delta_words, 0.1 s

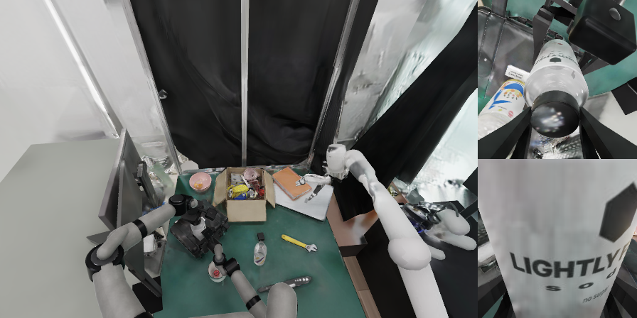R -221 1072 525, -71 12 69, 70 0 72, 66. L -221 950 524, 0 100 -1, -28 -1 -96, 41. Camera 1280, -2 72 69, 100 2 0

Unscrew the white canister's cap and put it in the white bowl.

R right 1 up 1 away 1 tipaway 0 close 12 L right 1 up 1 near 1 ccw 24 tipleft 1 close 11
